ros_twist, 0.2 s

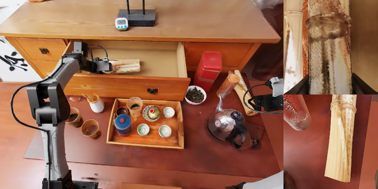R 403 -507 109, 61 7 -79, 18 -98 5, 96. L 593 270 71, 50 -40 -77, -87 -14 -48, 44. Camera 13 -1 698, 56 6 -83, 6 -100 -3

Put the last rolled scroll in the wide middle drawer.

right_twist: {linear: {x: 0.006, y: -0.030, z: -0.037}, angular: {x: 0.05, y: 0.05, z: -0.14}}
right_gripper: {position: 0.097}
left_twist: {linear: {x: 0.037, y: 0.006, z: -0.048}, angular: {x: 0.00, y: 0.01, z: 0.02}}
left_gripper: {position: 0.034}
